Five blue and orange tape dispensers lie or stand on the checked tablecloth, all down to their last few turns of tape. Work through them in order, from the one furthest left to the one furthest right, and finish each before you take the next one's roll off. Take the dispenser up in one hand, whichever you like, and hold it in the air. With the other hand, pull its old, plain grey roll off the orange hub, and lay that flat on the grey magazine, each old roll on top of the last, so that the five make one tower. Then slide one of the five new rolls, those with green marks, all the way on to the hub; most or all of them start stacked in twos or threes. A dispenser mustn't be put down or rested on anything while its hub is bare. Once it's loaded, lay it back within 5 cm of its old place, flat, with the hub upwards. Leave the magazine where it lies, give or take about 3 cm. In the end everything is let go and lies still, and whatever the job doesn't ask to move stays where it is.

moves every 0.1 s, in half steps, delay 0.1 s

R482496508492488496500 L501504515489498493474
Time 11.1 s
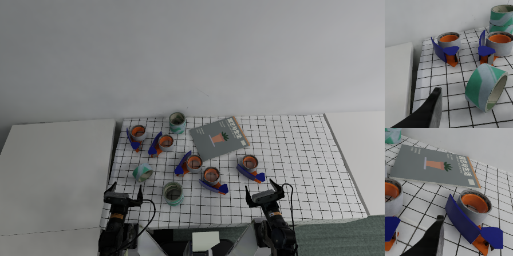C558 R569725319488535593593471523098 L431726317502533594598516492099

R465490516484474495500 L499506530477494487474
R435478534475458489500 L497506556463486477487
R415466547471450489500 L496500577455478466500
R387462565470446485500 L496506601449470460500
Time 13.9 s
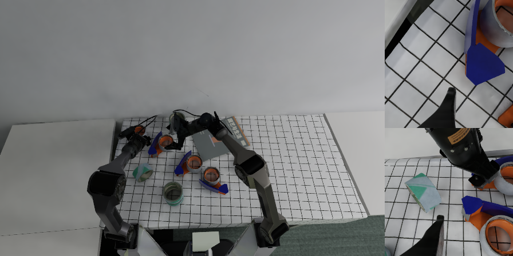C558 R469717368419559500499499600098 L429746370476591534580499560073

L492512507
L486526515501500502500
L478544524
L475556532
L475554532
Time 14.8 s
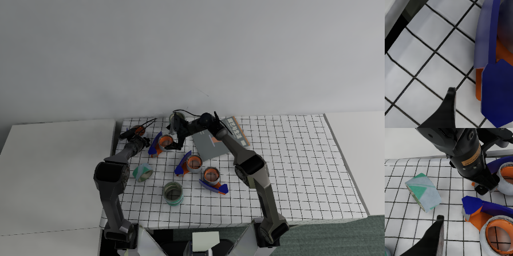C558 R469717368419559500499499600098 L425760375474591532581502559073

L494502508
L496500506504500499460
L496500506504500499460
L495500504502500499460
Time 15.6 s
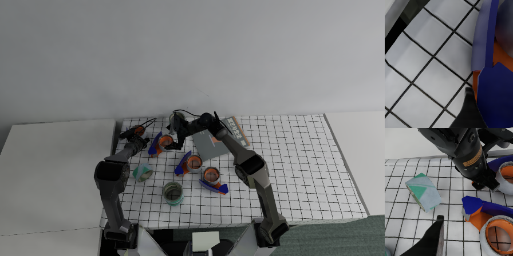C558 R469717368419559500499499600098 L424760376474590534581501559043

L499478498
R501500504 L505456496500504500490
R502500506 L509432495500506500490
R502500506 L519410487501520502490
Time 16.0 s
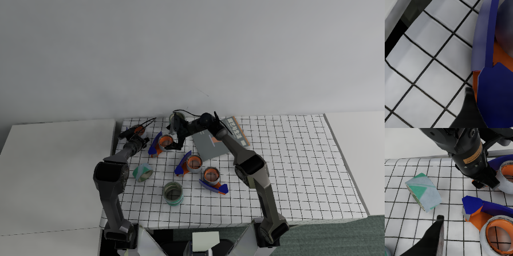C558 R469718368419559500499499600098 L424759376475590534582501558043

R503498508 L530398482503534501490
R503496508 L540398470500554506490
R503494509 L552406460498568507490
R503494509 L563422448492584513490
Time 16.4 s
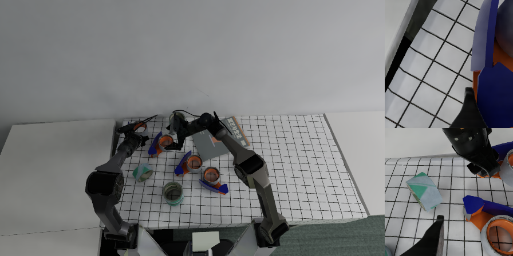C558 R469718368419559499498499600098 L427743373480590538591503541043

R503496509 L571432441491592516490
R503498509 L573446440489596516490
R503498509 L571454442489594516490
R503498509 L562462452491580511490
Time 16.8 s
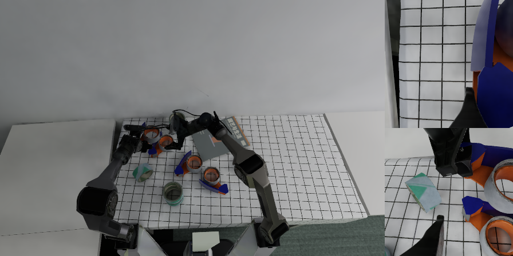C558 R469718368419559499498499600098 L436733364492591540599513491043

R502500506 L554470461494566508490
L536478475497540503490
L525486485500522500490
L516490492501508497490
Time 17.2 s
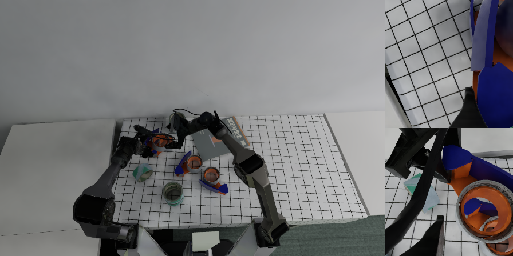C558 R469718369419558500499499600098 L441729359499593537589517459043

L514488497
L514488497
L514488497
L512490498
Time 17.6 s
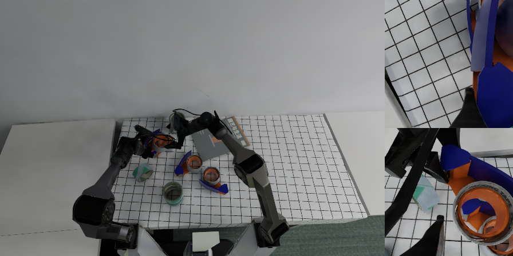C558 R469718369419559500499499600098 L442729358500593537589517457043

L508494499
L504496501
hold
hold
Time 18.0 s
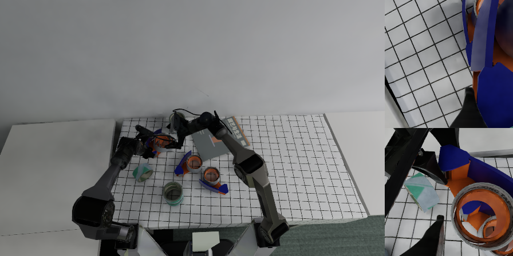C558 R469718369419559500499499600098 L443728358501593537589516457043

hold
R491510497501502502500
R479522494499504504500
R468540494497506503500
R458552495497506505500
R458554495
R463550497
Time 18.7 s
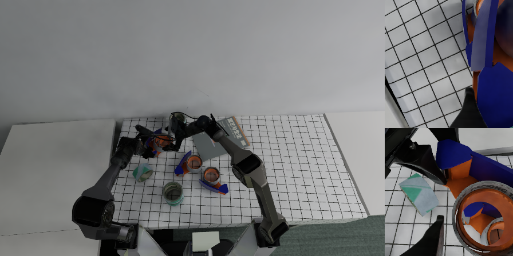C558 R465724369418558501501501600098 L443728358502593537589516457043

R475534500
R481520500
R488504502
R492496503
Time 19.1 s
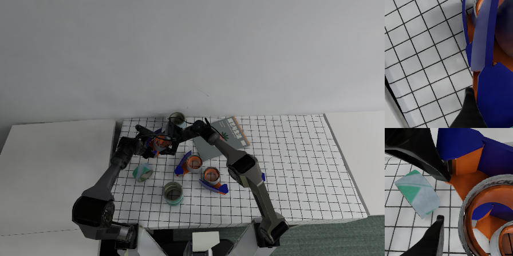C558 R462731367419558500501502600098 L444728358502593537589516457043

R492494503
R492494503
R494494502503500503460
R495494504503502503460
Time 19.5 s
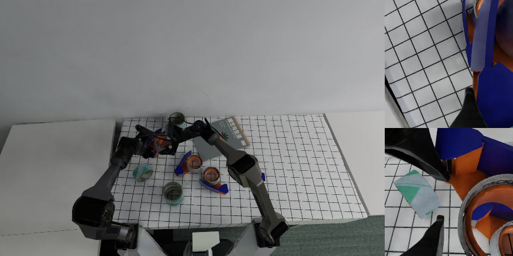C558 R462731368419558501502502600091 L444728358502593537589516456043

R496496499503500501460
R496496499503500501460
R498496501501500502460
R498496501
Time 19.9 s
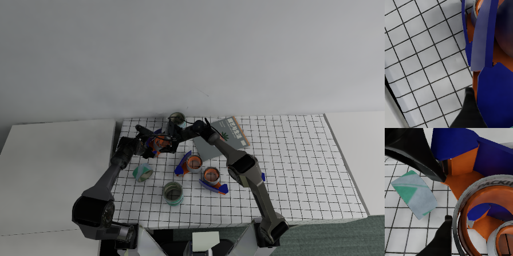C558 R462731368418558501502501600083 L444728358502593537589516456043

R501490502
R504482505
R509462503
R511442503
R515420501
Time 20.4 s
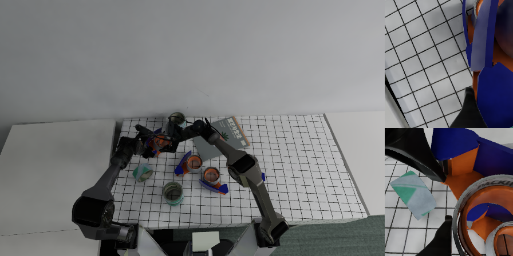C558 R462730369418558502502500600083 L444728358502593538589516457043

R520398497 L499506496
R534398499500502500490 L499506496
R543410503 L501506496
R573444511498506494490 L501506496
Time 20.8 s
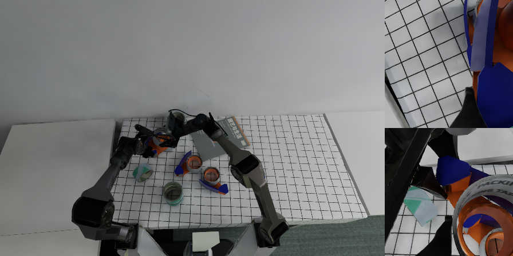C558 R464716369417556502502500600083 L443727358502592538589516458043

R602474521495510491490 L501504497
R632518528493514485490 L499504498
R645552532494514483490
R651586530496514480490
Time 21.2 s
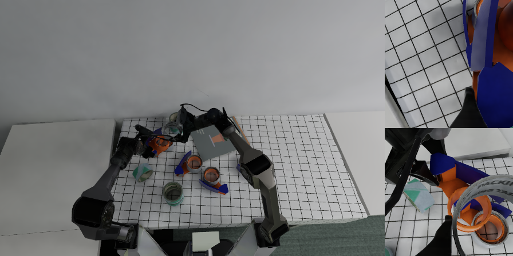C558 R479711373419558506508502600083 L443728358502593538589516457043

R651606528497514480490
R642620527500516481490
R636626528503516482490
R618620524503514484490
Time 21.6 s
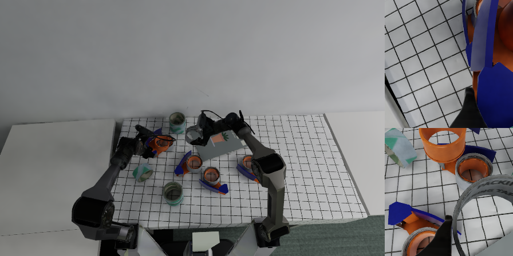C558 R503729377426567511516502599083 L443728358502593538589516457043

R602614521504512486490
R570596513501508489490
R546582506497504492490
R525554500
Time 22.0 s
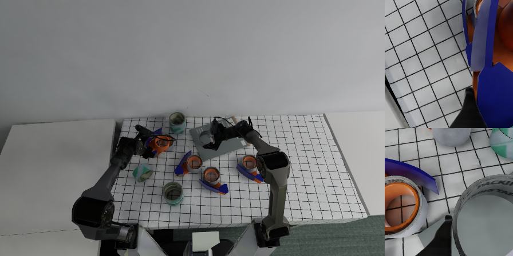C558 R517746381432571518523498597083 L443728358502593538589516456043

R513536496
R511522494
R508514493
R508510493
